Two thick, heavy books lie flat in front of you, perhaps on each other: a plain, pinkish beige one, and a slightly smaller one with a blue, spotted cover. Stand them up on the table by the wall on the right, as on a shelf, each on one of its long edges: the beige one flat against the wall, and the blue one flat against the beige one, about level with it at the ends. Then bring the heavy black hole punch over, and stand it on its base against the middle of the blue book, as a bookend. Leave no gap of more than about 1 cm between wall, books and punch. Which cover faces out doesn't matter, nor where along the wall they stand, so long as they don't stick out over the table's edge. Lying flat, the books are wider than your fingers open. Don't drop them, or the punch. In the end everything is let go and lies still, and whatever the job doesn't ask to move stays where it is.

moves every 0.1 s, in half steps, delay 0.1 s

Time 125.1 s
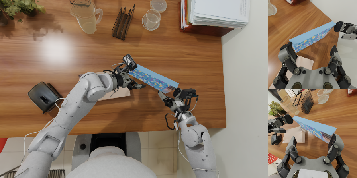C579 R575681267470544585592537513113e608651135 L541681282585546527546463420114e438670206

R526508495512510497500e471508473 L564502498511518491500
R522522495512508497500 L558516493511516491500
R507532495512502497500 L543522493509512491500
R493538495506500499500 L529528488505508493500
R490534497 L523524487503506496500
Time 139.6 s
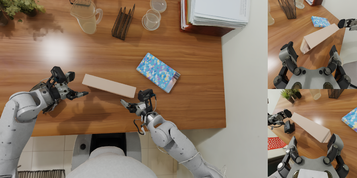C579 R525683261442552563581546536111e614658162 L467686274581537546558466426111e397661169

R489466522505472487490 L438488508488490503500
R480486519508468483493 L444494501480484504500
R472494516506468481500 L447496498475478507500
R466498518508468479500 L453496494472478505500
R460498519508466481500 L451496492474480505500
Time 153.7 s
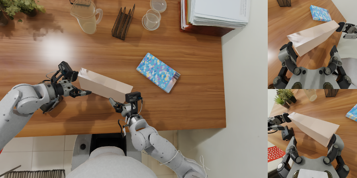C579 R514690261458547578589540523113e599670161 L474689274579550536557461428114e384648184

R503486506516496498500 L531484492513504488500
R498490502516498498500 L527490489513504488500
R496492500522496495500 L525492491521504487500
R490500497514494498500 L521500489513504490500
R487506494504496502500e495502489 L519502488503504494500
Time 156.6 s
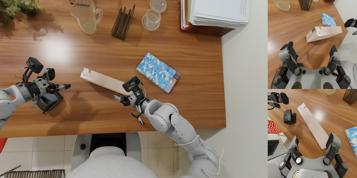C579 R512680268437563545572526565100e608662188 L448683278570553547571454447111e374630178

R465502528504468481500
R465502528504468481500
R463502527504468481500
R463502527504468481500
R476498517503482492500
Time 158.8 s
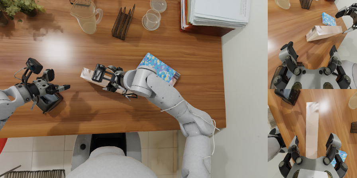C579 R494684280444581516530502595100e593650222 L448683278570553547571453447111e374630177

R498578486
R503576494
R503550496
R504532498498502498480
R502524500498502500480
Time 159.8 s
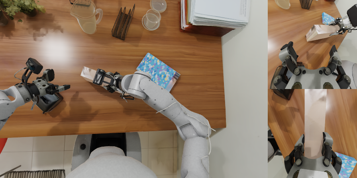C579 R494699278444582515531503595057e593654219 L448683278570553547571453447111e374630177

R502504498500500498460
R502494498
R502484498
R500456500
R498426504
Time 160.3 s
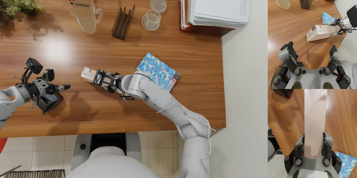C579 R495699276447584513531505595056e593653219 L448683278570553547571453447111e374630177

R493434509505500505490
R491460511505500505460
R495482507502500504460
R495484507502500504460
R493482507
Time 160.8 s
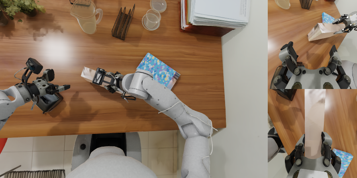C579 R495692277446583514531504595052e593652221 L448683278570553547571453447111e374630177

R493482507
R495484507
R496490502
R496494500
R498496500
hold
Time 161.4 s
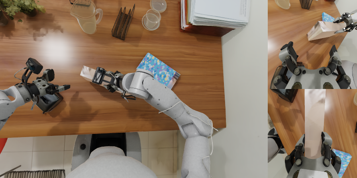C579 R495691278445582515531504595052e594651221 L448683278570553547571453447111e374630177

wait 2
R514498502500504500490
R531496506500508500490
R556496511500512500490
R572498511498514498490
R580496512498516498490
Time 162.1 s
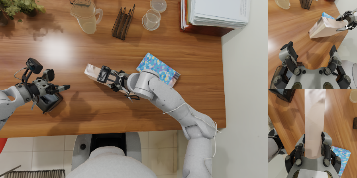C579 R503688279445582518537504593052e599650218 L448683278570553547571453447111e374630177

R580496512500516498490
R580498512500516498490
R578496513500516500490
R578496511500516500490e548474468
R580498510500516498490e546474466
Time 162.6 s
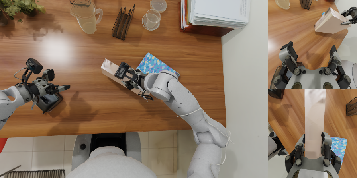C579 R521686282447581525548504587052e610646210 L448683278570553547571453447111e374630177

R584498508500514496490
R582496508500516498490
R581496506498516498490
R581498506498516498490
R581498504500516498490
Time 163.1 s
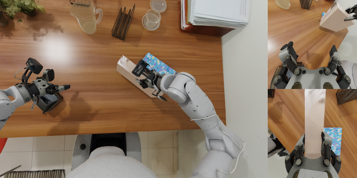C579 R540684284452582531559504581052e619640202 L448683278570553547571453448111e374630177

R581500502500516498490
R583500500500516498490
R585500500500516498490
R584500498498516498490
R584500496498516498490
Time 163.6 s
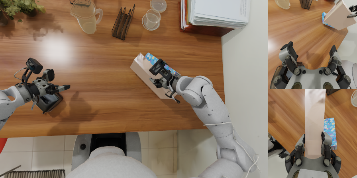C579 R558683285456582537568504573052e627633192 L448683278570553547571453448111e374630177

R584500496500516498490
R588502495500518496490
R588502493498518496490e517468458
R588502491498516498490e515466458
R586502492500516498490
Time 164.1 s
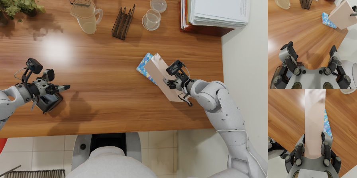C579 R577681284460581543577504564051e631625182 L448683278570553547571453448111e374630177

R587504487498518496490
R589504487498518496490
R589502487500516498490
R589502483498516498490
R590506479496518497490
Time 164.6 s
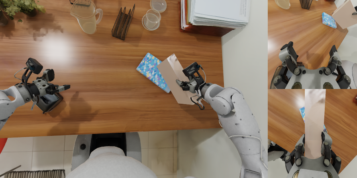C579 R595680281465581548584505554052e634614174 L448683278570553547571453448111e374630177

R590508479498518496490
R588506479498516496490
R590506477498516496490
R590506477498518496490
R590504475498518496490
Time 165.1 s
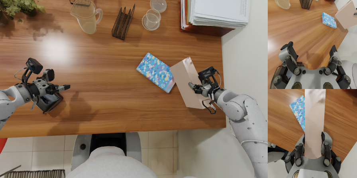C579 R613681277472581552590504542051e634603168 L448683278570553547571453448111e374630177

R589504473498518496490
R590504475498518496490
R590504475498516496490
R589504473498516498490
R589502473498518498490
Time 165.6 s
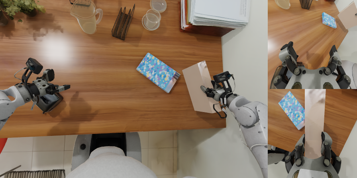C579 R631681272478581554595505531052e633597165 L448683278570553547571453448111e374630177

R591502473498518496490e494474497
R590500475498518496490e496476498
R589500473498518496490
R590498475500518496490
R591500473498516496490
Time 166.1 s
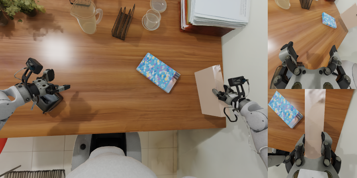C579 R649681267485581557598505518052e632594164 L448683278570553547571453448111e374630177

R591500471498516496490
R589500473498518496490
R587502471498518498490
R587502471498518498490
R589506471498518496490
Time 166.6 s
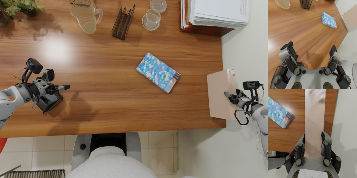C579 R668681262493581558600505506052e632596165 L448683278570553547571453448111e374630177

R580524476498512496490
R568542482498508498490
R551558486498506498490
R537564493
R523552493
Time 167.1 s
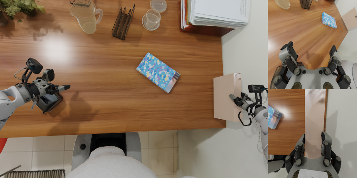C579 R680692260496582558600504501052e634604168 L448683278570553547571453448111e374630177

R515540492
R515522492
R517518488
R514516484
R512518482496502498490
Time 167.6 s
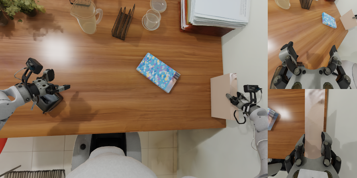C579 R681697261496580559600504501052e634609171 L448683278570553547571453448111e374630177

R512518482494502499527
R510518481494502497527
R508516481494502497523
R509514479492500499506
R511512478492500499500
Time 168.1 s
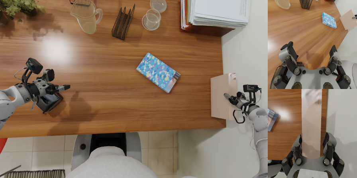C579 R681698261496580559600505501077e634610171 L448683278570553547571453448111e374630177

R512510482494502497500
R508510485
R505478487
R503446494
R504408500
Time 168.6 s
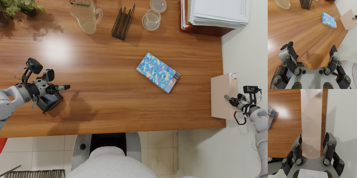C579 R682695259497583556600504500078e634607170 L448683278570553547571453448111e374630177

R504388503
R504424503
R502470504
R498496502
hold
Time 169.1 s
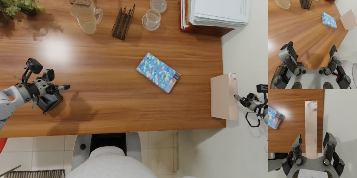C579 R683681259498582557600503500078e633599167 L448683278570553547571453448111e374630177

hold
hold
hold
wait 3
R481502508498504500532
R462504519496510502532
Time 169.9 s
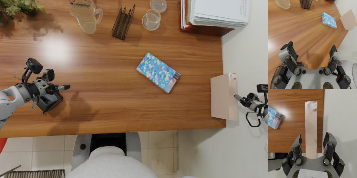C579 R682681260499582557600503497089e633599167 L448683278570553547571453448111e374630177

R441504525496512502521
R435504530494512501505
R429504531494512503500
R430504535494514503500
R431510533494512503500
